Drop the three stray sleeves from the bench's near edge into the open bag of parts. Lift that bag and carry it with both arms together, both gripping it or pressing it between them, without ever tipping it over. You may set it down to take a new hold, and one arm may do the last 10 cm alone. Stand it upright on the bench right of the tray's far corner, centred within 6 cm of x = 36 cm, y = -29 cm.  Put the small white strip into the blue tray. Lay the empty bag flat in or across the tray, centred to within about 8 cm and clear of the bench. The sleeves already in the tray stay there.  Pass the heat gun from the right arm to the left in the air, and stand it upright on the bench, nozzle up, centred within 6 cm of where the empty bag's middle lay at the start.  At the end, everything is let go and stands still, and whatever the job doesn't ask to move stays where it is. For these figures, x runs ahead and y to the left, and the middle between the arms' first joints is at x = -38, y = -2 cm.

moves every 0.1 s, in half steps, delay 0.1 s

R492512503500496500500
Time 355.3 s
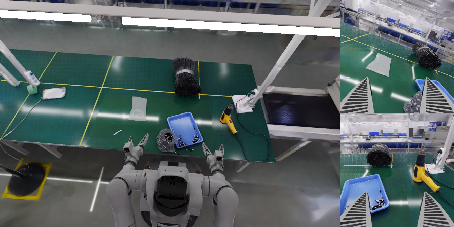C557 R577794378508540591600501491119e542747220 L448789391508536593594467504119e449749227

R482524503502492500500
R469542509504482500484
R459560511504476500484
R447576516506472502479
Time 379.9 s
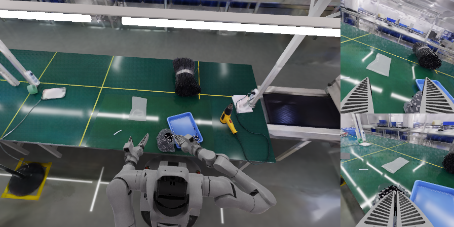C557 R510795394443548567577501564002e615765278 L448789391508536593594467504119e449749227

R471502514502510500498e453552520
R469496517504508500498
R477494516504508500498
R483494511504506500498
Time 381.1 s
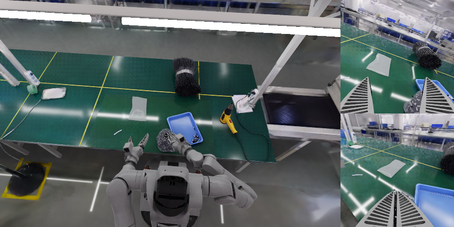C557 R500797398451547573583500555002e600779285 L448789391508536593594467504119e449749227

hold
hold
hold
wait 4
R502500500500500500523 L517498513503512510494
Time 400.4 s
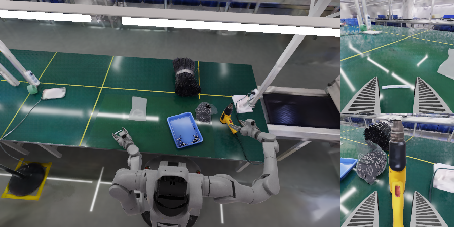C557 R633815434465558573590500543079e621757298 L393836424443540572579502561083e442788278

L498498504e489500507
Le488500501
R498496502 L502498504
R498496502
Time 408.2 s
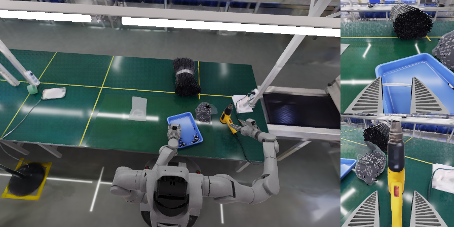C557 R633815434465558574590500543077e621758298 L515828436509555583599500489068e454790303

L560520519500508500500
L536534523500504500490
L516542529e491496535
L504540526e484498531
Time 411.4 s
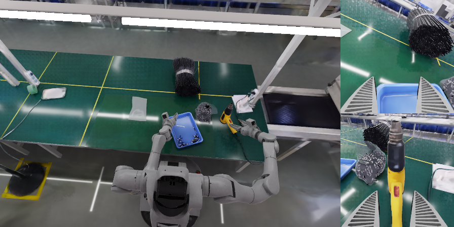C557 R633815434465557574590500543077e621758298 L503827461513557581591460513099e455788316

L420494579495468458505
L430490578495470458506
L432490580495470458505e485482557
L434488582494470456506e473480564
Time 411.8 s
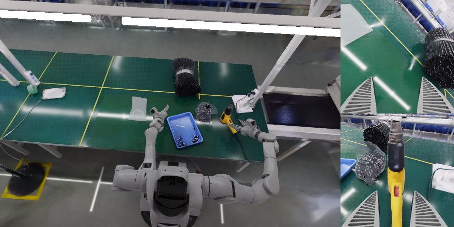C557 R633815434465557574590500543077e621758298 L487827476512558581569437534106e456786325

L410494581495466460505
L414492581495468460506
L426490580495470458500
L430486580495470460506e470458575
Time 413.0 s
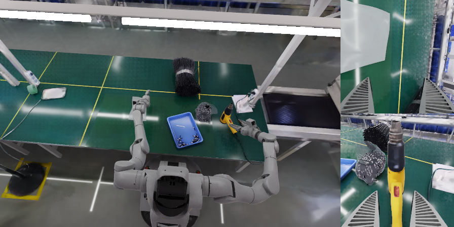C557 R633815434465557574590500543077e621758298 L454826508512559580499419559117e445769354

L492500503
L494502500e490500499
L494502500e490500499
L488512495
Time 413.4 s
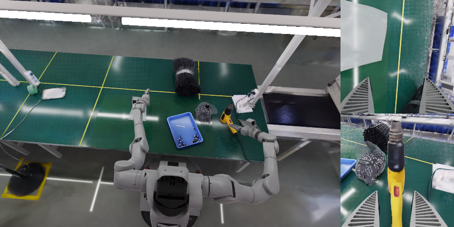C557 R633815434465557574590500543077e621758298 L454824510512558581498419559117e444768355

L494512494
L498508496
L498506498
L500504498
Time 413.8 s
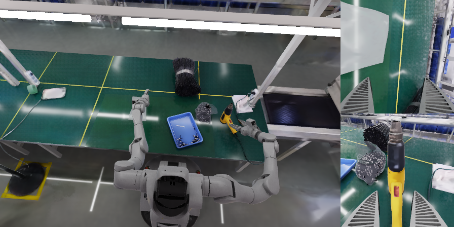C557 R633815434465557574590500543077e621758298 L453825509511559580498419559117e443768355

hold
hold
hold
hold
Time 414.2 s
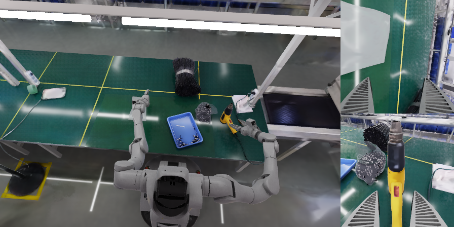C557 R633815434465557574590500543077e621758298 L453826509511559580498420559117e443768355

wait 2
L496512502
L492524503500498498500
L494524504
L496516504
L498510504
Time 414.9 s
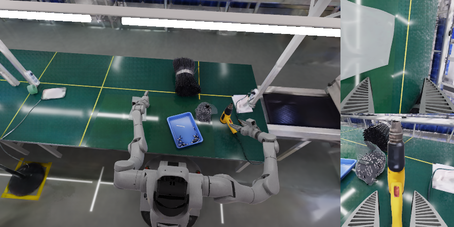C557 R633815434465557574590500543077e621758298 L452830509511559580497420560117e442768355

L498506502
L494502502
L488502503
L480500504
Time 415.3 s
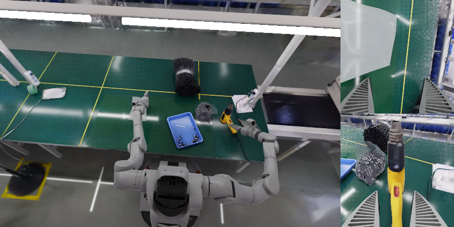C557 R633815434465557574590500543077e621758298 L451832509511559580497420560117e441767356

L476500504502498502500
L464500503500492502500
L456502504500490500500
L456502504500490500500
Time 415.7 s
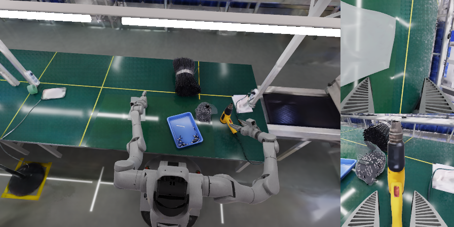C557 R633815434465557574590500543077e621758298 L446832510508559581495419559117e440767356

L454500504500488502500
L456502504500488502500
L458502503500490502500
L474502500
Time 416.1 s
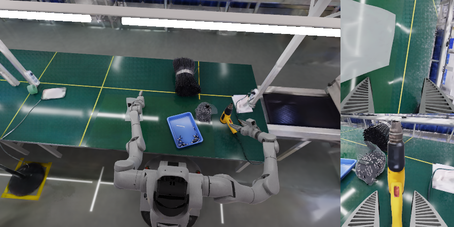C557 R633815434465557574590500543077e621758298 L438832510502558581491419558117e439766356

L500500500500500500500
L500500500
L516506503
L514500503
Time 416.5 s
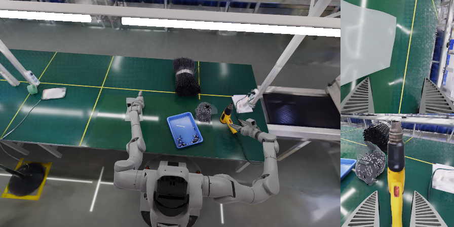C557 R633815434465557574590500543077e621758298 L437832509502559581491420559117e439767355

L512488501
L506476502
L506484502
L508494501
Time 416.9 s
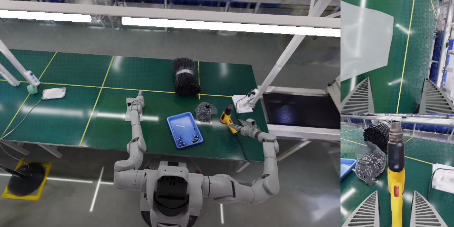C557 R633815434465557574590500543077e621758298 L438829510501559581491419558117e440767355

L510500499
L508500499
L508500499
L508500501
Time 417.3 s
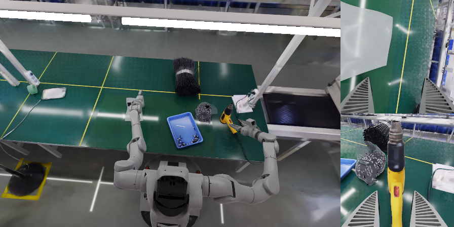C557 R633815434465557574590500543077e621758298 L438829510501559581491419558117e440768355

L508500501
L506500500
L504498502
hold
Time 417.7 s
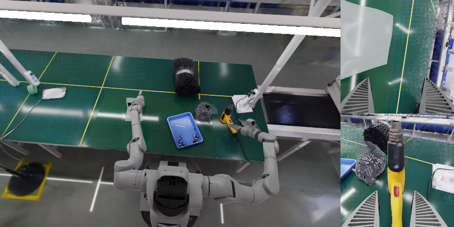C557 R633815434465557574590500543077e621758298 L439829510502559581491419559117e440768355

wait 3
L498506500
L496512502
L494514500
L494510500
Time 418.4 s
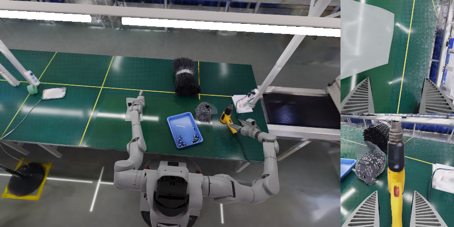C557 R633815434465557574590500543077e621758298 L440831510503559581491419559117e440767355

L488506499
L484504499
L476502500500496500500
L472500500
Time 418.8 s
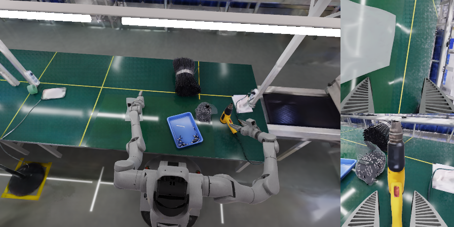C557 R633815434465557574590500543077e621758298 L438832510502559581491419559117e439767356

L458500499500490500500
L448500498500488500500
L438500497500484502500
L429500496500482502500
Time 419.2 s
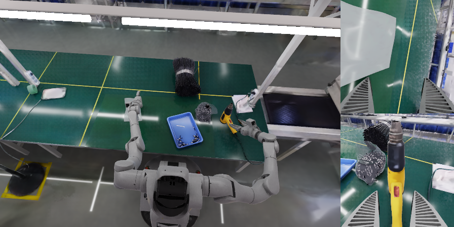C557 R633815434465557574590500543077e621758298 L431832510498558581487419558117e438767356

L425502494498482502500
L425502492498482502500
L425500490500480502500
L425502488500480500500
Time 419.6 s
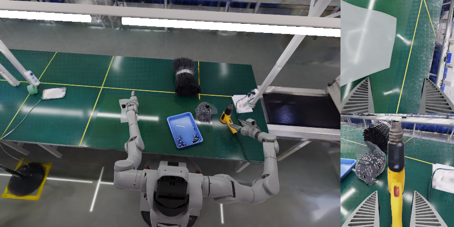C557 R633815434465557574590500543077e621758298 L419832509489559580481420556117e437766356

L427502486500482500500
L426500484498482502500
L426500480498482502500
L426500478500482502500
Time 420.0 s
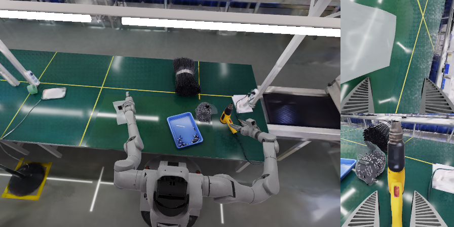C557 R633815434465557574590500543077e621758298 L407832507480559579475420554117e436766356

L426502476500482502500
L428504474498482502500
L428502472498480502500
L425500470498480502500
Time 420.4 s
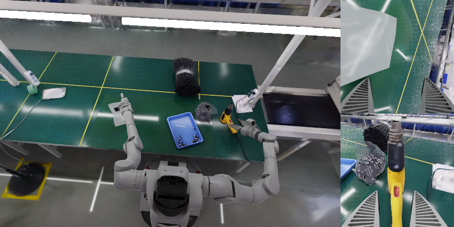C557 R633815434465557574590500543077e621758298 L395832503472559576469420551117e435767355

L429500470500482502500
L440502473500484502500
L452504476498488500500
L460502479498490500500
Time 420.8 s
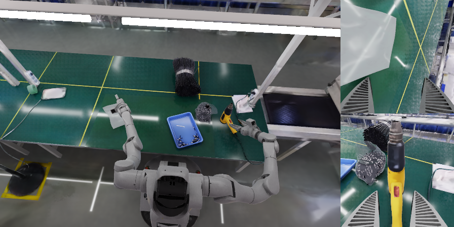C557 R633815434465557574590500543077e621758298 L385832499464558573464419547117e435767355

L464500481498490502500
L471502484498492502500
L483498491
L490496495
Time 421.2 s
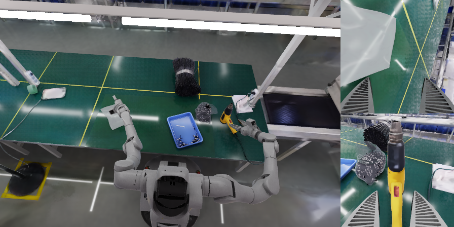C557 R633815434465557574590500543077e621758298 L380832497461559571462420546117e435767355

L494484496
L498472500
L498480500
L496494496
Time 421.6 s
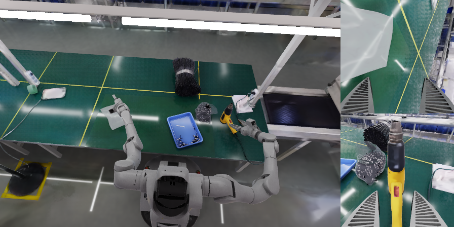C557 R633815434465557574590500543077e621758298 L381829497461559571462420546117e435767355

L494498496
L494498496
L494500496
L494500494
L496500496
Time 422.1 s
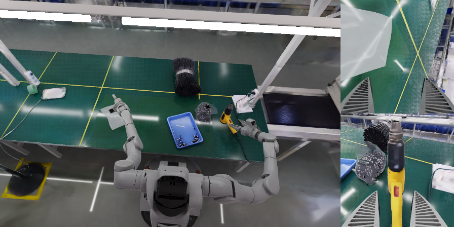C557 R633815434465557574590500543077e621758298 L380828497460559570462420546117e436767355

hold
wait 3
L506502502
L512502505500502500500
L510510505
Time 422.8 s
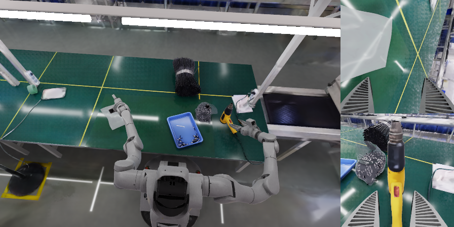C557 R633815434465557574590500543077e621758298 L380828497460559570462420546117e436767355

L506518506
L502516504
L500510504
L496504500
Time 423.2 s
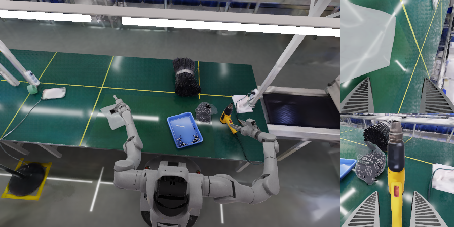C557 R633815434465557574590500543077e621758298 L382832497460559570463420547117e435767355

L492502497
L483500491
L481504489502498498500
L472504482502494498500
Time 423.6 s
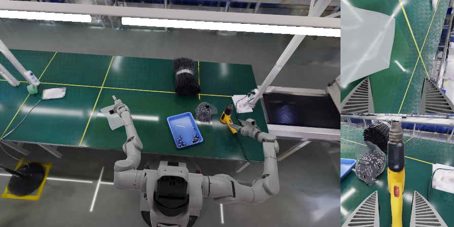C557 R633815434465557574590500543077e621758298 L379832496460559570463419546117e435767354

L464502479502490498500
L453504470500486498500
L449504466500484498500
L447504462500482500500
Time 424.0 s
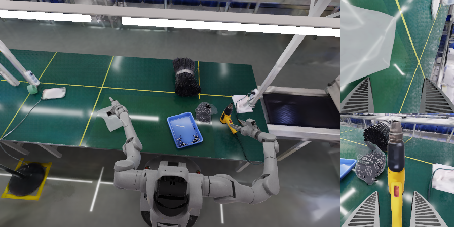C557 R633815434465557574590500543077e621758298 L372832491455559568459419543117e435768353

L447502460500482500500
L449502460500484500500
L450502458500484500500
L452504456500484500500
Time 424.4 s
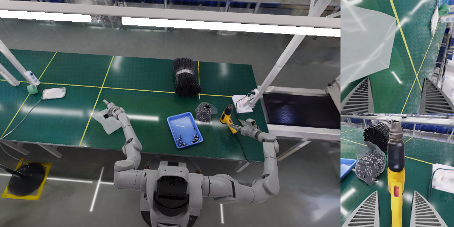C557 R633815434465557574590500543077e621758298 L361832484448559562454419537117e434769352

L452504456500484500500
L454504454500484500500
L456502453500484500500
L458504451500484498500
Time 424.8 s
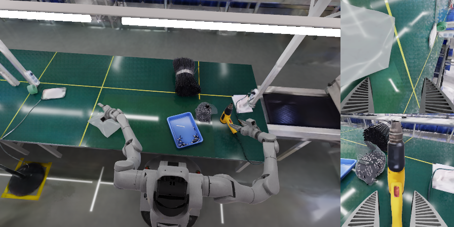C557 R633815434465557574590500543077e621758298 L352831475441558556451419532117e435771351

L458504449500484498500
L460504447500482500500
L462506447498482500500
L466502453500486500500
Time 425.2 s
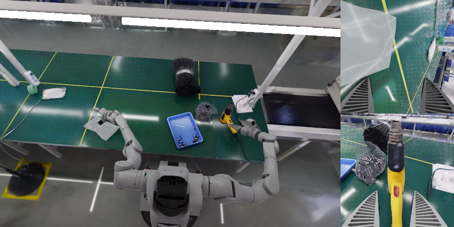C557 R633815434465557574590500543077e621758298 L344832465435559548447420526117e435772349

L500500500500500500500
L500500500500500500500
L502496504
hold
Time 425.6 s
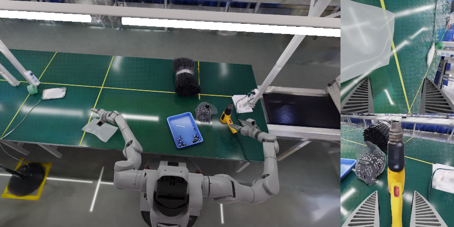C557 R633815434465557574590500543077e621758298 L342831463433558547446419525117e436772349

L502492502
L502480502
L500484502
hold
